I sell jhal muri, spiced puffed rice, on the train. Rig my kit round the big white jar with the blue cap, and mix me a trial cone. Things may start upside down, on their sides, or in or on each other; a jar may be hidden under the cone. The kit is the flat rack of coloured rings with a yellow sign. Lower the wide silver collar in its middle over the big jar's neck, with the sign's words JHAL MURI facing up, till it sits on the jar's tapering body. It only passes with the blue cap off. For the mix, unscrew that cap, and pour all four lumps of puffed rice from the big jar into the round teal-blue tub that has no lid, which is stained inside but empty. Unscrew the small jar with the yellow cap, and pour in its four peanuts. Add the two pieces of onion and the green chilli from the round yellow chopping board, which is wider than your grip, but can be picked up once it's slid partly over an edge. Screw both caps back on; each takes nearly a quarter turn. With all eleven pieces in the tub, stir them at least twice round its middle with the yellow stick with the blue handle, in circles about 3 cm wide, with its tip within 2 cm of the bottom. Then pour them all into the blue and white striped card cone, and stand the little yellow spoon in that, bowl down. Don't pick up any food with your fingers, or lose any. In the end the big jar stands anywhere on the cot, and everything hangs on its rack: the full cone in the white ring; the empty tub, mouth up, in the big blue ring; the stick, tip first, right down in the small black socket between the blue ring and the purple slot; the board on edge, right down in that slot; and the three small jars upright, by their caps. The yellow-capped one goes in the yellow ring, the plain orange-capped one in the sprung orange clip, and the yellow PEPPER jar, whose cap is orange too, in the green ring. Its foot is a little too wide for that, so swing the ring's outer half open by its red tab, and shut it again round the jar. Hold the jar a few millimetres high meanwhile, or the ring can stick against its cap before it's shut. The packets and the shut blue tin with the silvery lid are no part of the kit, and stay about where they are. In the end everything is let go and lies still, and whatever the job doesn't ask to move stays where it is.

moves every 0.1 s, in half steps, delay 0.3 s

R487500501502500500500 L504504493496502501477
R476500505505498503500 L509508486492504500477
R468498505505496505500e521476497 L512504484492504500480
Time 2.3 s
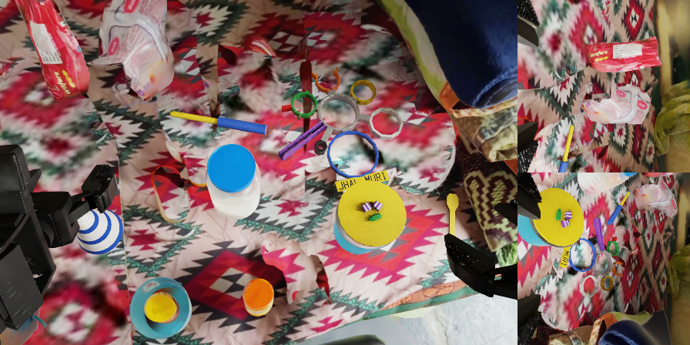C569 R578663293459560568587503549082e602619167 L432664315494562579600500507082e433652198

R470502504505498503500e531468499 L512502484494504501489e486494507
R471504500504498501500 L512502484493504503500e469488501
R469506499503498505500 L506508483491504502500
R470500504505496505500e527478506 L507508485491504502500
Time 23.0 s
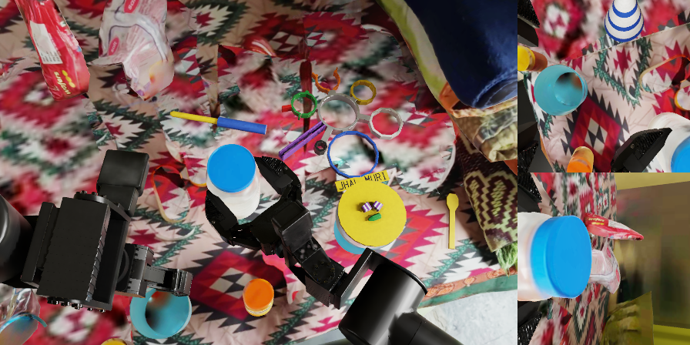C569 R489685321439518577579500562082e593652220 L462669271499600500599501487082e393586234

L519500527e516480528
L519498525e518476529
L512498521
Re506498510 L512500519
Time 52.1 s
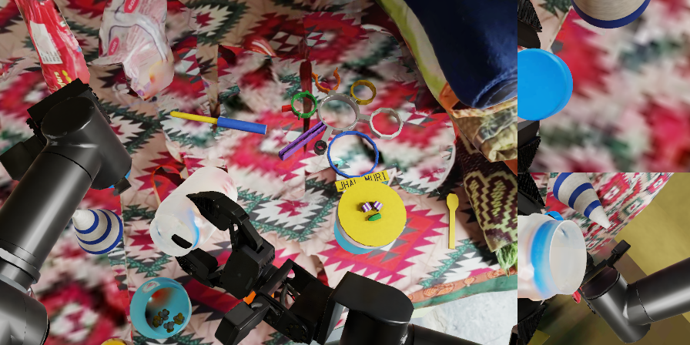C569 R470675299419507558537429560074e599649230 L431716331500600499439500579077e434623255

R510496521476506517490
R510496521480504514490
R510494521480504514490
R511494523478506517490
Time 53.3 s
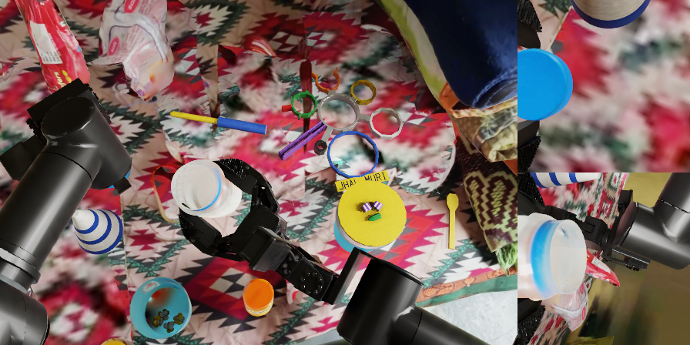C569 R476675313425514565561476576074e596651226 L431716331500600499439500579077e434623255

R506496512490504510490
R504500509490502510490
R504504509490502510490
R506504510492502508490
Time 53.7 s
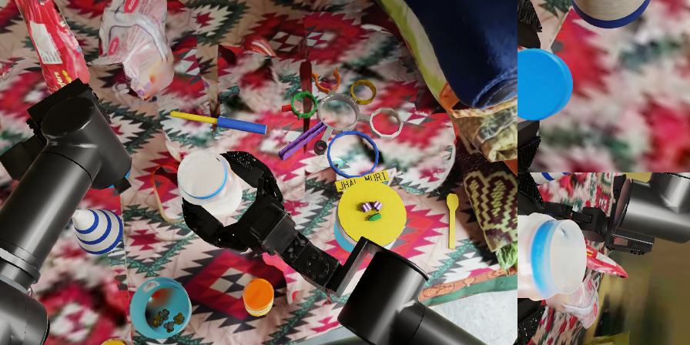C569 R478675316426516565564487576074e595652224 L431716331500600499439500579077e434623255

R503502507494502507490
R501502504497502505490
R500502502
R500504500
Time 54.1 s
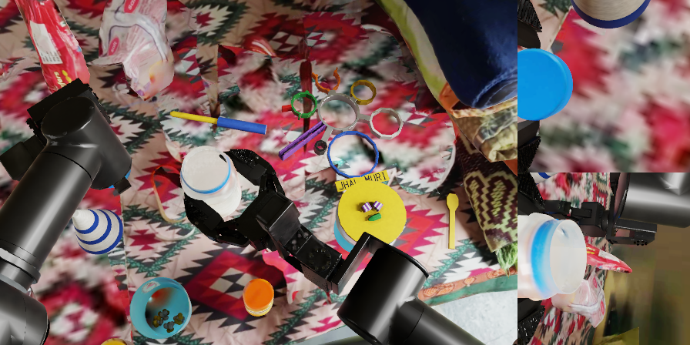C569 R479677318427517566566495575074e593652224 L431716331500600499439500579077e434623255

R500504500497500503490
R500504500
R500504500
R500504500499500504490
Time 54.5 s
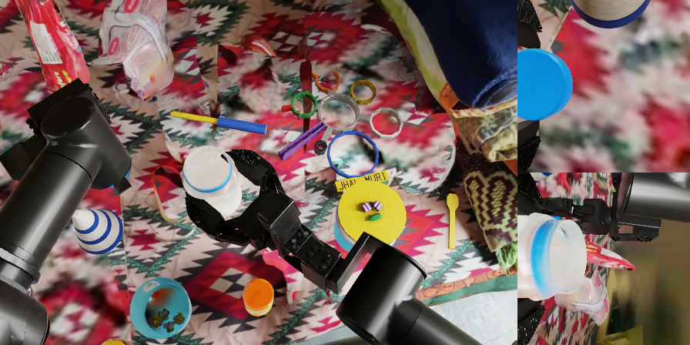C569 R479679319427518566567496574074e593652223 L431716331500600499439500579077e434623255

R500502502
R500502502499500506490
R500504502
R500502502
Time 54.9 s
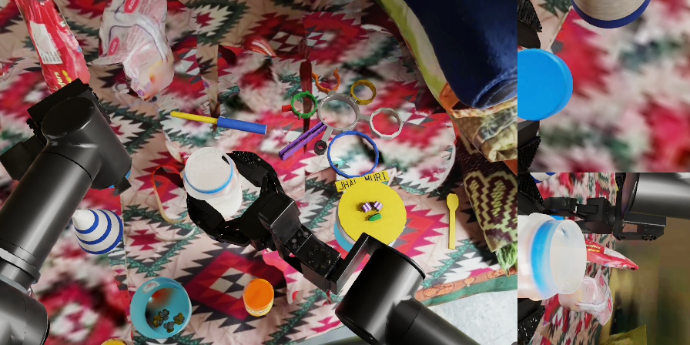C569 R479681319427518566567497574074e592652223 L431716331500600499439500579077e434623255

Re506498510
R498494500e508498510
R496490499
R498492500
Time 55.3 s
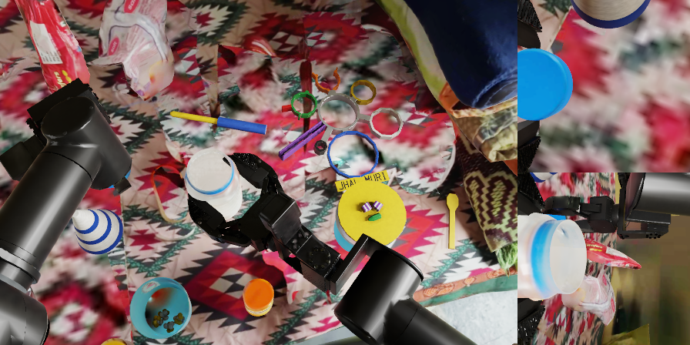C569 R480683319427518566567499574074e592653223 L431716331500600499439500579077e434623255

R500492500
R500492500
R498492500
R498492500
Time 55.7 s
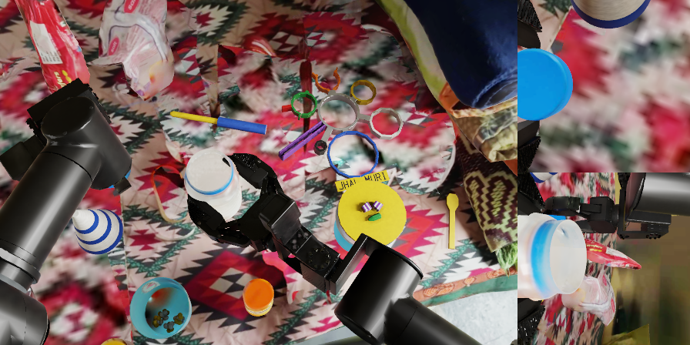C569 R479683319427518566567499574074e592652224 L431716331500600499439500579077e434623255

R498492500
R498494502499498504490
R498498502
R500504502
R500506502501500504490
R498504502
R498504500
R498508498
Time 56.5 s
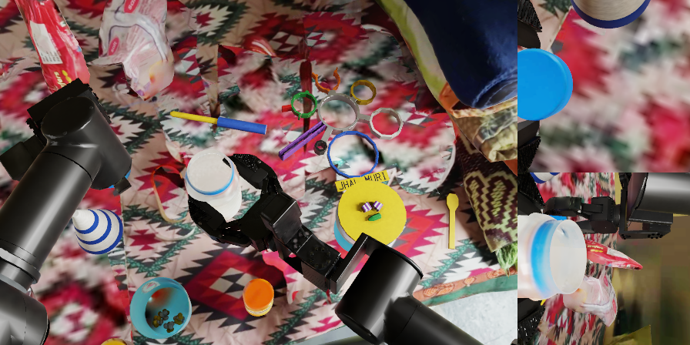C569 R479684319427517566567500575074e592652225 L431716331500600499439500579077e434623255

R500508498
R500512498
R500516498
R501520496e504498509
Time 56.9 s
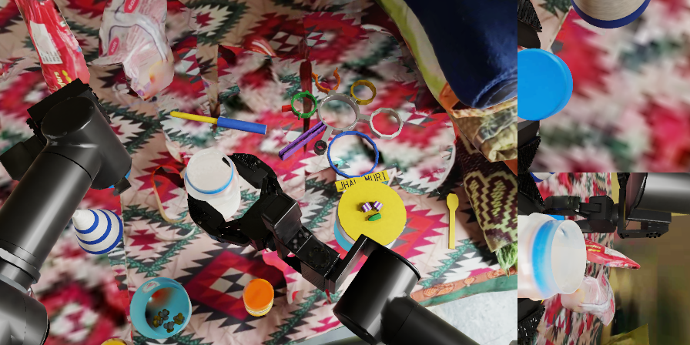C569 R479684320426515566567500574074e591653225 L431716331500600499439500579077e434623255

R500500500500500500490
R500500500
hold
hold
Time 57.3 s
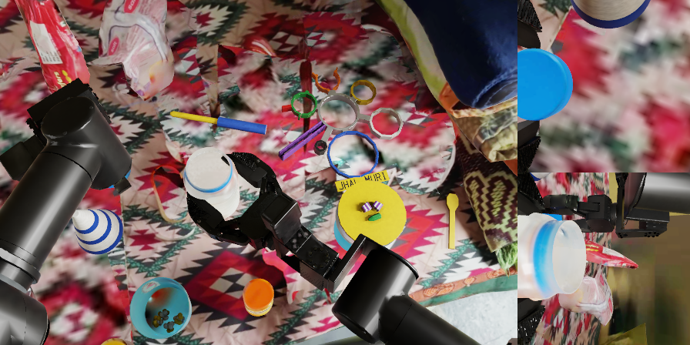C569 R479684320426514566567500574074e591653226 L431716331500600499439500579077e434623255

hold
R502502498500500502514 L500500500500500500514
R500502498500500500509 L500500500500500500506
R500504498500500500508 L500500500500500500505
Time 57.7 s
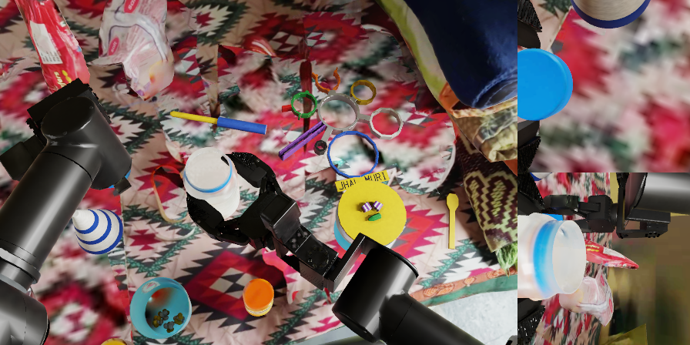C569 R479684320426514566567500574074e591653226 L431716331500600499439500579077e434623255

R500506498500500500505
R502508498
R500508498
R500506498
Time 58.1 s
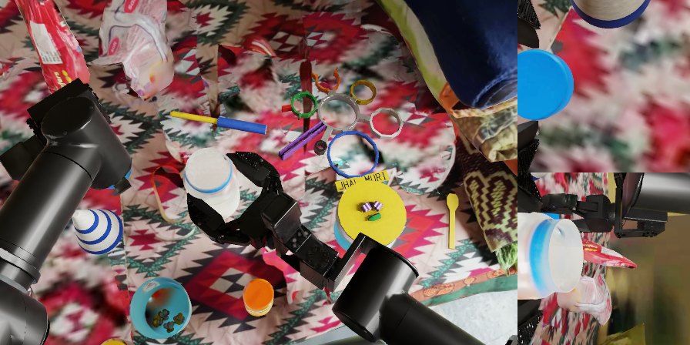C569 R479683321426513566567500574082e591653226 L431716331500600499439500579082e434623255

R501506496
R501506496
R501508496
R501508496
R501508496
R501510496
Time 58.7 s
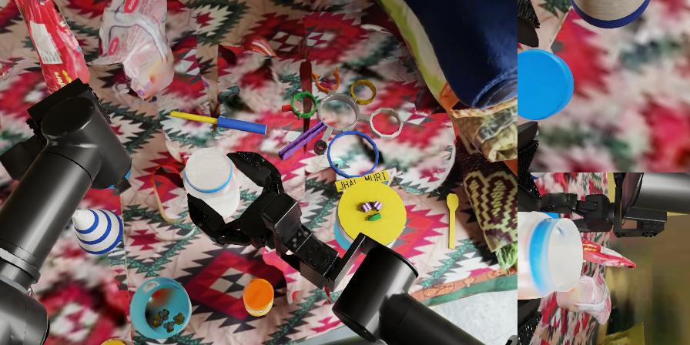C569 R479683321426513567567500574082e591653226 L431716331500600499439500579082e434623255

R501508496
R501508496
R501508496
R501508496
R501508496
R501508496
R500506498
R500504498
R500504498
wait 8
R508498492 L500498500
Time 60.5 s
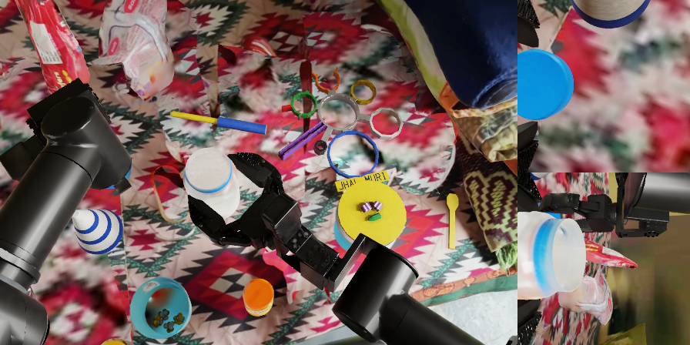C569 R479684320426514566567500574082e592653226 L431716331500600499439500579082e434623255

R518496484
R523496481 L500496500
R524492483 L498496500
R524492483 L496496499
R524492483 L494496499
R519494488 L494496499
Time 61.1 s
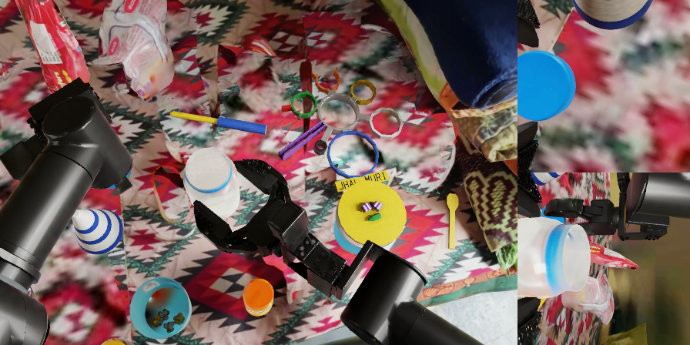C569 R482684316426514566567500575082e595651224 L432715331500600499439501579082e434623255

R519490490498500498500 L494496499
R523486491497500495500 L494496499
R525484489497500495500 L492494500
R523484487497500497500 L492494500
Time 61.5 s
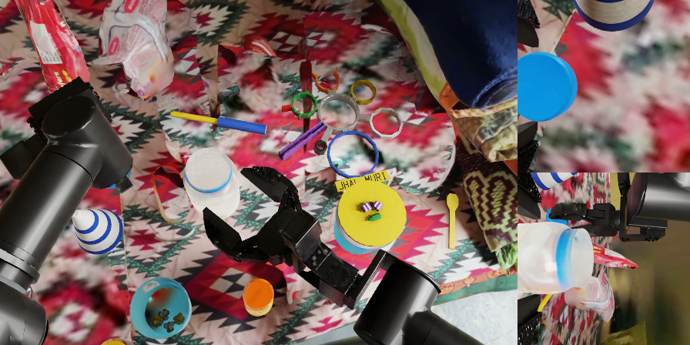C569 R486683313426515566566500575082e600649221 L432715331501600499439501579082e433623255

R523484489497500497500 L492494500
R523482497495500493500 L494494499
R525482506494500488500 L494494499
R524476510492500488500 L494494501
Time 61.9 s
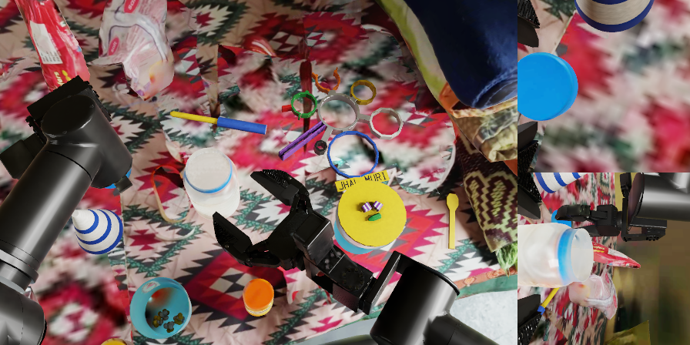C569 R490681311426519565566500575082e605647220 L432714331501600499439501579082e433623255

R524476510492498490500 L492494500
R519478508495498493500e514492503 L492494500
R520484513498500491500e509494504 L492496500
R521488515494500490500 L494496499
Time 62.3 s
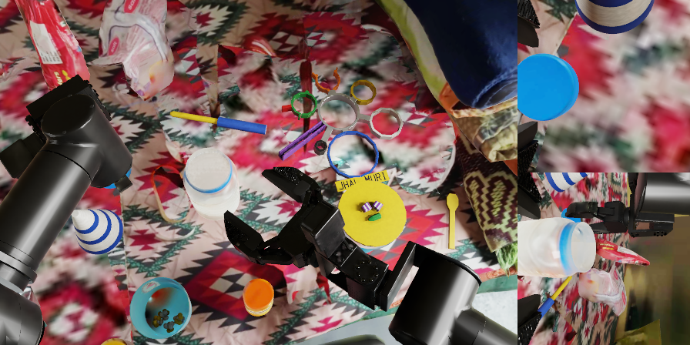C569 R496678311428529563566500575082e611644221 L432713331501600499439501579082e433622255

R527488518494500490500 L494494499
R527484525496500491500 L492494498
R526488522494498488500 L492496500
R522486521494498490500 L492496500
